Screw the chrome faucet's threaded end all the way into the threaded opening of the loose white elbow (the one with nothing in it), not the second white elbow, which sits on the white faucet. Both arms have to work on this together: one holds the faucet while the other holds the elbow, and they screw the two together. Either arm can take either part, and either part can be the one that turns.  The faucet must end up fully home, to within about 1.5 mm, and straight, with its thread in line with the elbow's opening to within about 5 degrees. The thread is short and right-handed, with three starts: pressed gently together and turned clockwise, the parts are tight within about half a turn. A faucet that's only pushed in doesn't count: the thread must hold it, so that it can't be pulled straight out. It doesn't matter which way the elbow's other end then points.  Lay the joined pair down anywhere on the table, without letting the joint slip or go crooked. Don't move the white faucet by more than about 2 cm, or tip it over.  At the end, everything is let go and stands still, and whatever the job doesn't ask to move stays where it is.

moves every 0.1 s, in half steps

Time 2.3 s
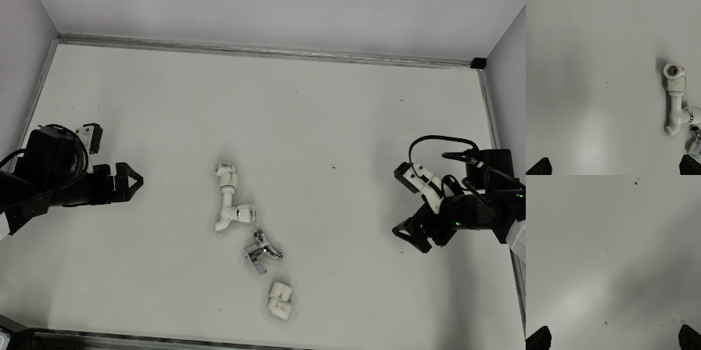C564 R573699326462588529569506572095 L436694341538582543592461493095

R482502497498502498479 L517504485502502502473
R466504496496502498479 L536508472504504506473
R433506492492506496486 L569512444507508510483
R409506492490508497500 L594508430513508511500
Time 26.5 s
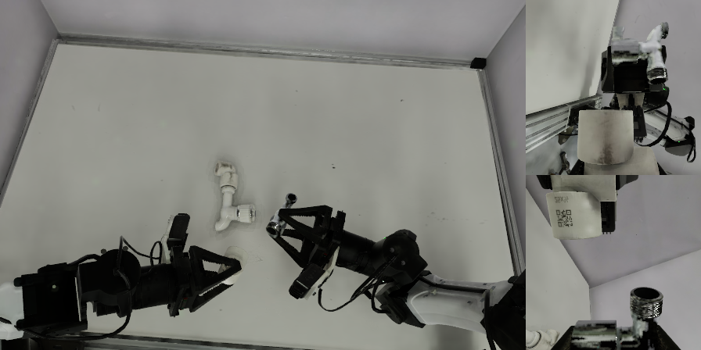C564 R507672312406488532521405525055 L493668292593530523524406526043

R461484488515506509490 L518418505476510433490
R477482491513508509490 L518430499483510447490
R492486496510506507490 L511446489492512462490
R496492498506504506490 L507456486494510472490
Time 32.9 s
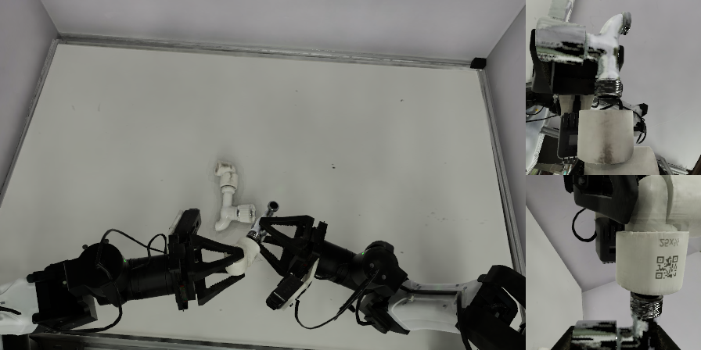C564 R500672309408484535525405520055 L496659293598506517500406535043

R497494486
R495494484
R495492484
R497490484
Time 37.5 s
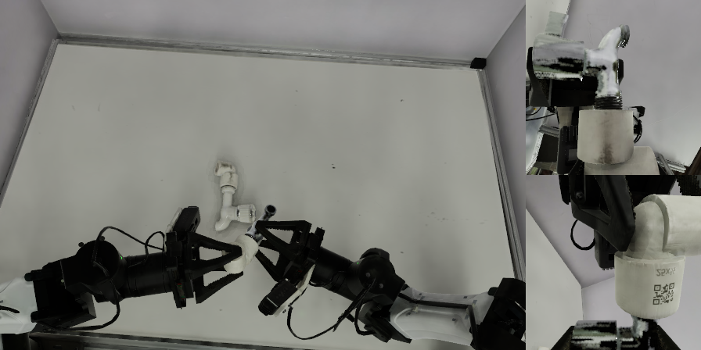C564 R499669307409484539525405520055 L496658293599505516499406534043

R497504482 L500506502
R495504480 L504506500
R497504486 L506506498
R497506490 L506506500
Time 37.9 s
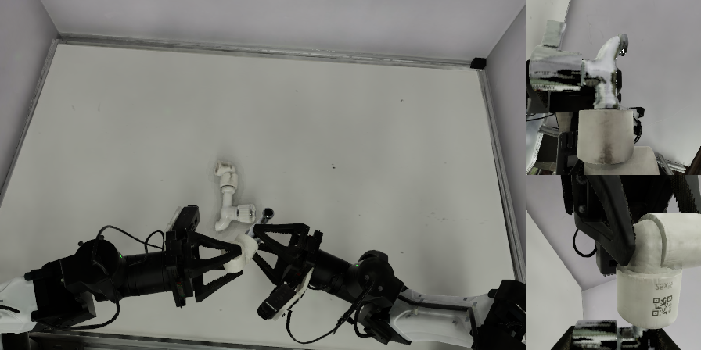C564 R498669305409484538525405521055 L495658293599505516499406534043

R497506488 L508506502
R497506488 L508506502
R497506488 L508506502
R497506488 L508506500
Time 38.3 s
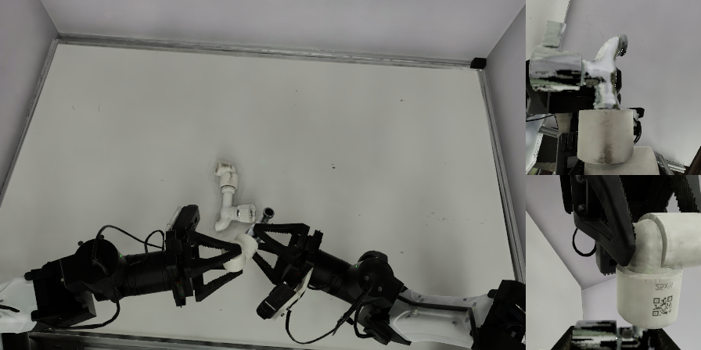C564 R498669306409484539525405521055 L495658294599505516499406534043

R497506488 L508506500
R497506488 L508506500
R497506488 L508506500
R497506488 L508506500
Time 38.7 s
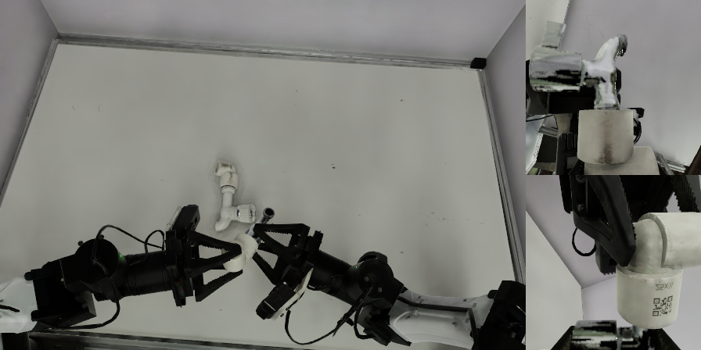C564 R498669305409484539525406521055 L495658294599505516499406534043

R497506488 L508506500
R495504490 L506506500
R495502488 L506502500
R493500488502494500490 L504500500
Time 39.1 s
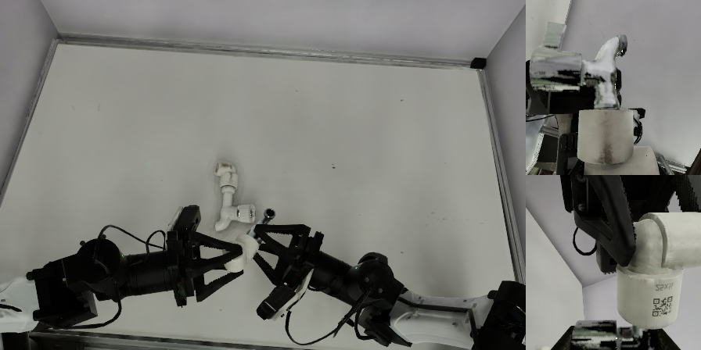C564 R498670305410485540525405521055 L496659294599505516499406534043

R493500488 L504500500
R491498489502490496490 L502500500502502506490
R489498491502484492490 L500500500507504510490
R491498489495480482490 L502502500511508521490
R493494486491478477490 L504498500516510531490
R495488488488478473490 L504492500520512535490
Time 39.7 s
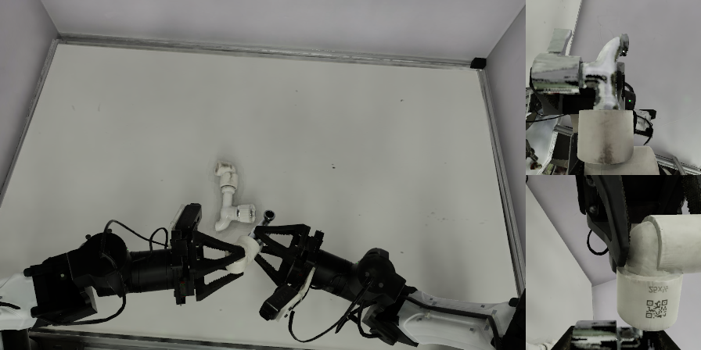C564 R499670305408494538517405525055 L496660293598513513509405529043

R493488488486478471490 L500492498522512539490
R489500489482476467490 L496504498523512543490
R489514487478474463490 L494518496523514547490
R491520485476474461490 L494524496523514549490
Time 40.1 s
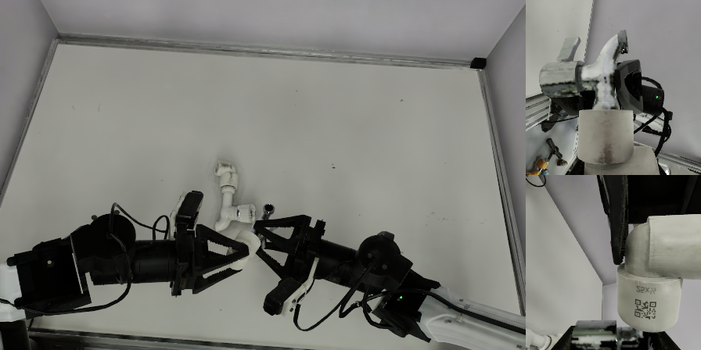C564 R499667305406507533504405531055 L497657294596527510525405518043

R495522484474474462490 L496526494525516549490
R499522486474476462490 L498526494525516549490
R501520486474476462490 L498522494525518547490
R501514486474476464490 L498516494527518544490
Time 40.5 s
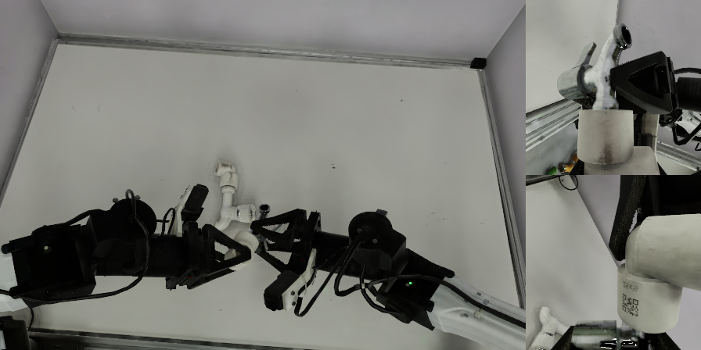C564 R500669305407527526485410540055 L496659294588547507546412507043

R503510486474478466490 L498514494527518542490
R505508486474478468490 L498512492527516540490
R505510484472478468490 L496514496527514540490
R503514484474480472490 L496516496524512539490
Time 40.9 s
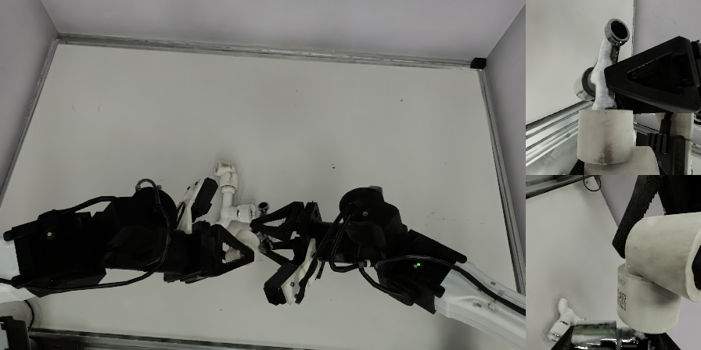C564 R501667305411542518469416546055 L496658294580560507561421494043

R501516486474482474490 L494518498522510535490
R501518486477484481490 L494518498518508529490
R499516486479486485490 L494516498515508523490
R501532480475486486490 L494530494513510523490
